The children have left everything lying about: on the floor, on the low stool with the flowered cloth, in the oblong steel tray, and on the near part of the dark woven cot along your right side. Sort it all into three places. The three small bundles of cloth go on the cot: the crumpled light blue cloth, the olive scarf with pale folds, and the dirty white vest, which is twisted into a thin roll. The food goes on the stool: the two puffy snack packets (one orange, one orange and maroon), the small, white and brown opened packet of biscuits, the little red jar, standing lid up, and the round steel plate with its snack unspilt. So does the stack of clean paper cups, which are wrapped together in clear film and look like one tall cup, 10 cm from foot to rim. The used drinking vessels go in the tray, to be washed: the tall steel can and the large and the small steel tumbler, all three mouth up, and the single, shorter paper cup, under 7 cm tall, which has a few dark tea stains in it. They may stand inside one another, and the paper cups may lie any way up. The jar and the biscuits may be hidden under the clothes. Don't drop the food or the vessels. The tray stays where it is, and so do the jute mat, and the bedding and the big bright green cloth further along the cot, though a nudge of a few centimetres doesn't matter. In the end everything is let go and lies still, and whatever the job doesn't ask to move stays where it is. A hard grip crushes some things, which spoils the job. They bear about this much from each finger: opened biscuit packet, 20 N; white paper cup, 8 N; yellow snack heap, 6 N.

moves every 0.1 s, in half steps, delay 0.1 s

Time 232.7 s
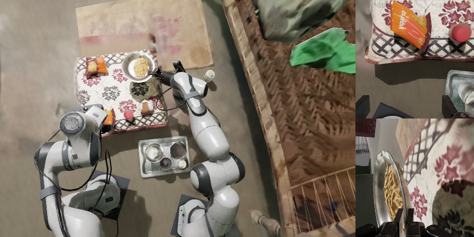C579 R497786352424552539545586474009e567699222 L445750263500600500598500520089e457668145

R450582528
R470568521
R485564516
R492556512504502496490
R495550509504502496490
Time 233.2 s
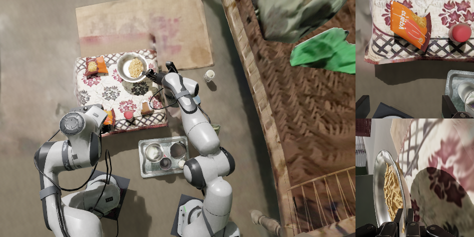C579 R493797354424552539544585472009e563708226 L445750263500600500598500520089e457668145

R493542505505500494490
R492538503505500494490
R493532502505500494490
R493532502504500496490
R494532500504500496490
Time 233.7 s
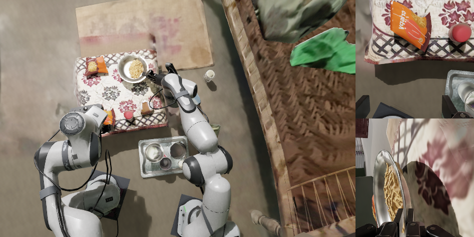C579 R493801355424552540544585473009e563712227 L445750263500600500598500520089e457668145

R494526500504500496490
R493526499504498496490
R493526499504498496490
R493522499504498496490
R491520498504498496490
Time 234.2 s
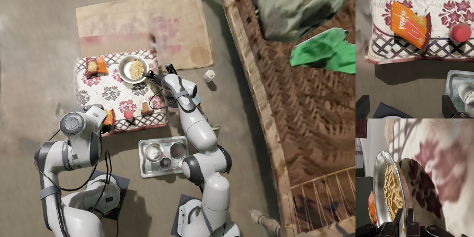C579 R493804355424552540544585472009e563714228 L445750263500600500598500520089e457668145

R491516498504498496490
R491512498504498496514
R493512496504498496512
R493512496504498496512
R493512496503500494500
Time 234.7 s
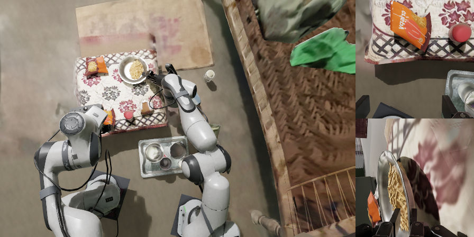C579 R493804355424552540545586474022e563715228 L445750263500600500598500520089e457668145

R496512496
R496508496
R497504497
R501504499
R504502498
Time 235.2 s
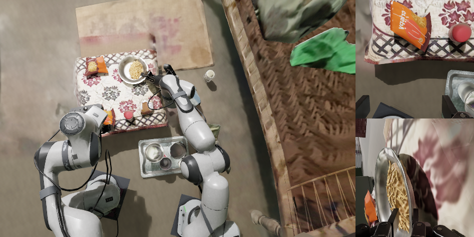C579 R491806355425553541546585474022e562715228 L445750263500600500598500520089e457668145

R507502498
R506502497
R504502498
hold
hold
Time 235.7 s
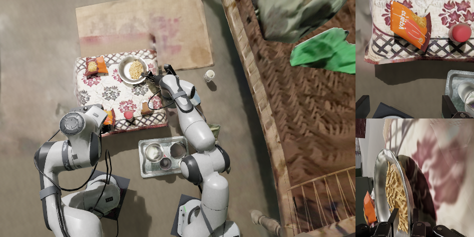C579 R492806355426553541546585474022e562714228 L445750263500600500598500520089e457668145

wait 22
R510496495
R518496489
R540492477
R559486465
R570460459500498500540
R572436454500498500540
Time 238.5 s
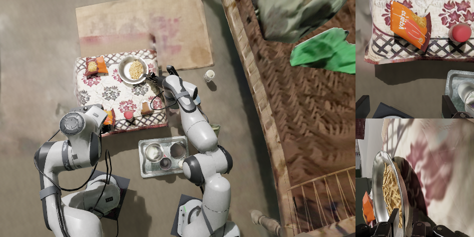C579 R499805353426554541547584474024e565709227 L445750263500600500598500520089e457668145

R573430458500496494540
R573434461501494487540
R578452465500492479540
R583470468500490473534
R587482473499492472524
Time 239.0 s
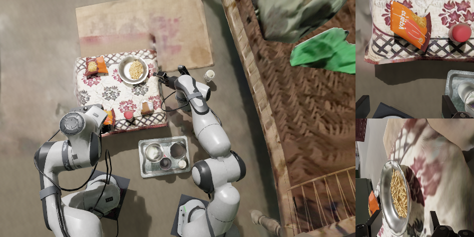C579 R515794349430558541553581476074e571697222 L445750263500600500598500520089e457668145

R587490476499492472514
R588496480499492472500
R587500485500492470500
R587506488503492470500
R585510490504492469500
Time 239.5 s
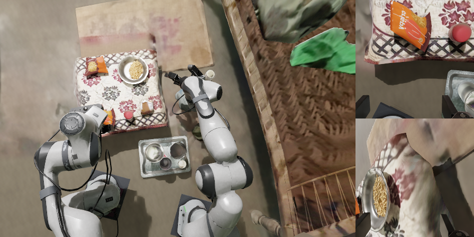C579 R534793347440569540568571480088e573690218 L445750263500600500598500520089e457668145

R583514495506492467500
R583516498507490466500
R585516502508490464500
R584518506510490463500
R582518508511490461500
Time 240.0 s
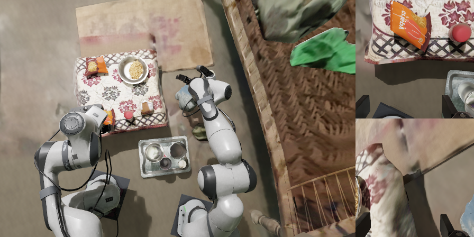C579 R552795346452578540580557484088e574688217 L445750263500600500598500520089e457668145

R581518509512490460500
R578518509512490460500
R578516509514488461500
R578516512514488461500
R580516513514488461500
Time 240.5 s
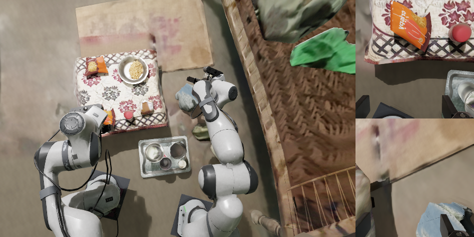C579 R571798347468584544591540490088e575688217 L445750263500600500598500520089e457668145

R580516513514490461500
R579518515512490463500
R576520518514488464500
R575522522514488464500
R573526526514488467500
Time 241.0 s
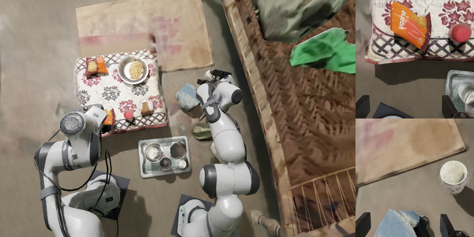C579 R589799347484586549598521495088e577688217 L445750263500600500598500520089e457668145

R568528529514488470500
R551528530512490475500
R541528532510490480500
R527526536511490483500
R522524539511492485500
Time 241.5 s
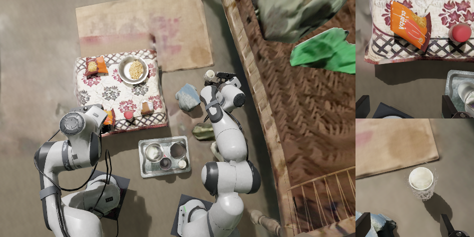C579 R603803347494585552600508498088e579690218 L445750263500600500598500520089e457668145

R513522542509492487500
R508518545509492490500
R502516545509492490500
R499518545510492492500
R496520545510492492500
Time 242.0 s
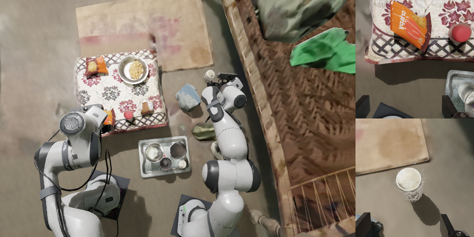C579 R607805348497585553600504499088e580693219 L445750263500600500598500520089e457668145

R495522547510492492500
R495522547510492492500
R492518544510492492500
R489514542508494494500
R486510539507494495500
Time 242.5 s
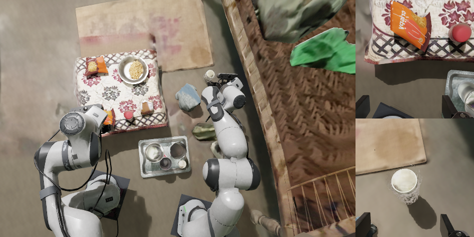C579 R609806349499584554600502499088e581695220 L445750263500600500598500520089e457668145

R485508538507494495500
R485508538507494495500
R486510536507494495500
R487510532506496497500
R494506524
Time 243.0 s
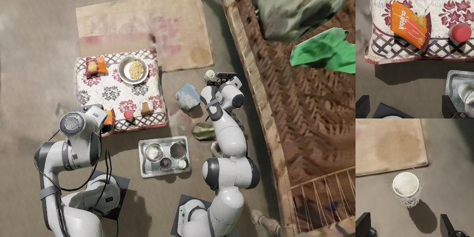C579 R607807352499583556600500502088e581696221 L445750263500600500598500520089e457668145

R499502516
R502496507
R501494501
R500494497
R498496496
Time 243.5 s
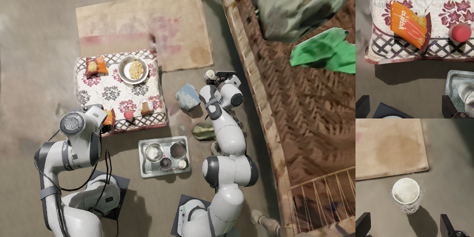C579 R607808355499582557600500502088e582699222 L445750263500600500598500520089e457668145

R497498494
R497500494
R497500494
R497500494
R497500494
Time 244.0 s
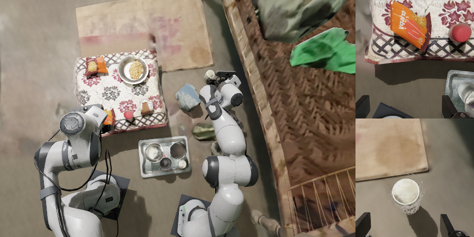C579 R607808355499582557600500502088e582699222 L445750263500600500598500520089e457668145

R497500494
R497500494
R497500494
R497500494
R497500494
R497498494
R498498496
R498496496
R501496496
R501496496
hold
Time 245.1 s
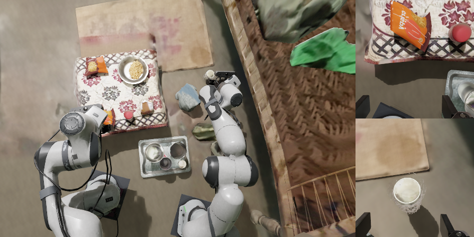C579 R607807354499582557600500502088e582699222 L445750263500600500598500520089e457668145

hold
hold
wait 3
R500508506
R499516510
R497534524
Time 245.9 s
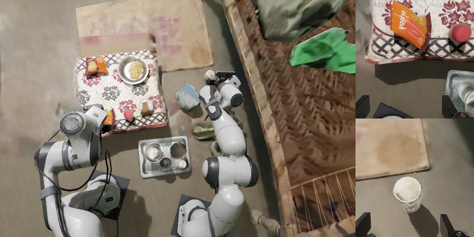C579 R606808354499583556600500502088e581699222 L445750263500600500598500520089e457668145

R496552537
R495570553
R497582565
R498588574
R499588581
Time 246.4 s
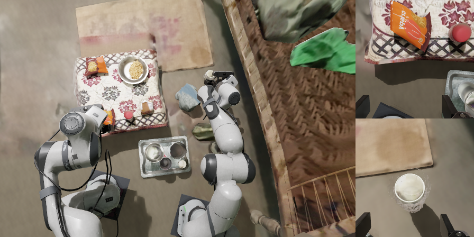C579 R605817357498584555600501502088e581706225 L445750263500600500598500520089e457668145

R501582579507500498500
R503574576507500498500
R503562568507500498500
R504550561507500498500
R504540552507500498500
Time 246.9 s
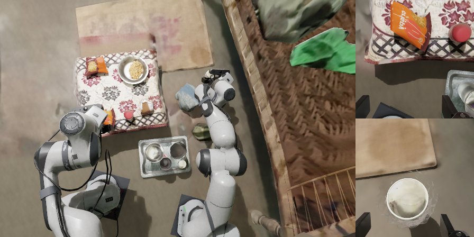C579 R605828365498584555600501502088e581721230 L445750263500600500598500520089e457668145

R502532545506500500500
R502524537
R501518528
R501514523504500498460
R501514520504500498460
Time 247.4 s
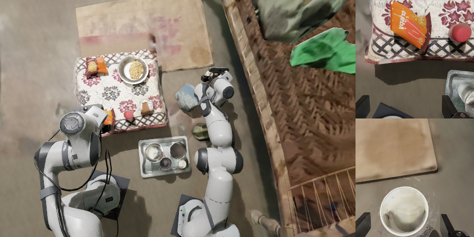C579 R605830368498583555600501503085e581729231 L445750263500600500598500520089e457668145

R501512517504500498460
R501514517504502498460
R502510515504502498460
R502504515504500498460
R501502511503500500460
